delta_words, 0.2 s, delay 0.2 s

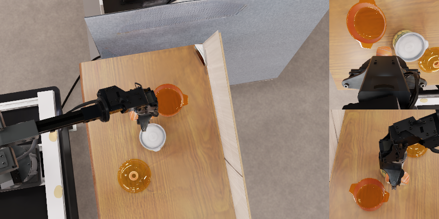R -53 823 136, -2 100 -1, 9 -1 -100, 29. Camera 915, 0 99 17, 100 0 0

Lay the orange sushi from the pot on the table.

R left 44 near 38 tipaway 1 ccw 3 tipright 1 close 29
